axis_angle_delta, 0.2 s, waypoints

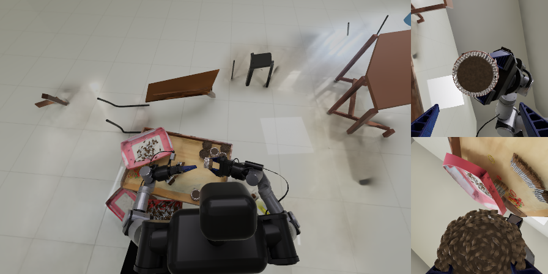R 373 -4 211, 45 80 -39, -75 11 -65, 49. L 357 79 209, 20 -98 7, -21 3 98, 87. Camera 27 40 1240, 45 -3 -89, -5 -100 1

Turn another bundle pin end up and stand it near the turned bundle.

right position: -0.2 0.4 0.3; rotation: 0.83 0.43 0.35 1.0; gripper: 3.8
left position: 0.0 0.0 0.0; rotation: 0.46 0.80 0.38 0.1; gripper: 8.8
